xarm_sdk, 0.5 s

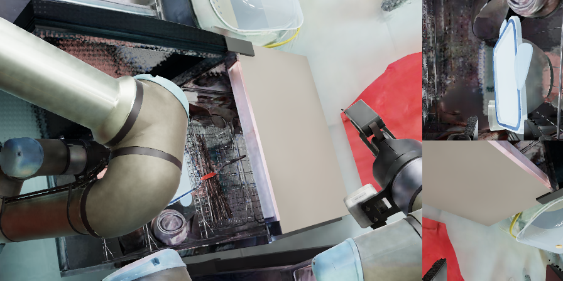R 375 -236 940, 83 -1 -55, 3 100 2, 88. L 445 -138 356, 71 -68 -17, -13 12 -98, 45. Camera -143 136 1222, 64 -35 -68, 36 -65 67
right.set_servo_cartesian([375.3, -235.8, 939.8, 177.8, 56.5, 176.7])
right.set_gripper_position(850)
left.set_servo_cartesian([444.8, -138.4, 355.9, -100.1, 0.0, -133.7])
left.set_gripper_position(434)

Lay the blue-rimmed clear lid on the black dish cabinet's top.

left.set_servo_cartesian([489.8, -165.9, 314.6, -90.2, 0.1, -124.4])
left.set_gripper_position(369)
